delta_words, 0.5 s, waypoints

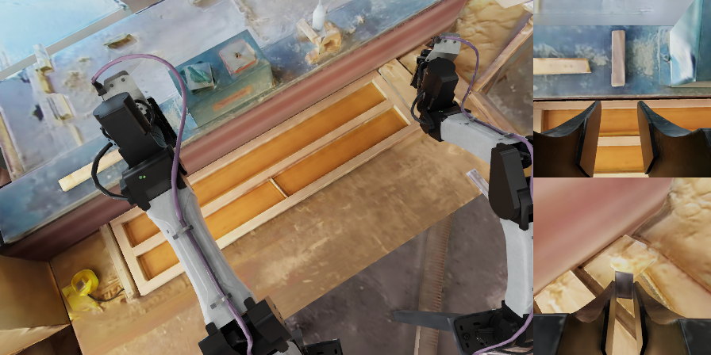R 367 828 609, 23 21 95, 97 -3 -22, 17. L -280 617 316, -41 58 71, 87 0 50, 38. Camera 899, -7 94 33, 100 8 0

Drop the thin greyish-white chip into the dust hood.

R right 57 up 5 away 59 tipaway 6 close 17 L right 0 open 1
